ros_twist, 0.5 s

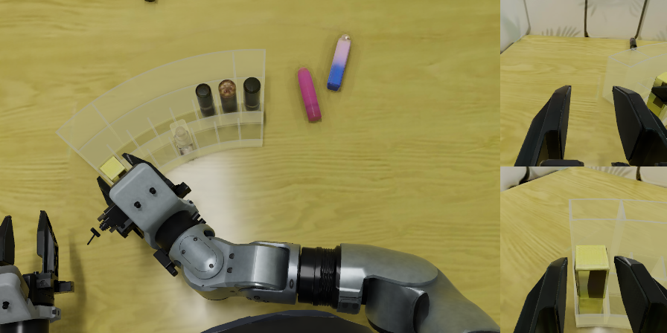R 309 135 73, 79 54 -29, 56 -83 -3, 33. L 262 234 103, 99 -7 -11, -7 -100 0, 32. Camera 119 14 708, 25 -5 -97, -19 -98 0

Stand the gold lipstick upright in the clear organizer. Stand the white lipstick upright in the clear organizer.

right_twist: {linear: {x: -0.063, y: -0.042, z: 0.095}, angular: {x: -0.01, y: 0.00, z: 0.00}}
right_gripper: {position: 0.034}
left_twist: {linear: {x: 0.000, y: 0.000, z: 0.000}, angular: {x: 0.00, y: 0.00, z: 0.00}}
left_gripper: {position: 0.032}
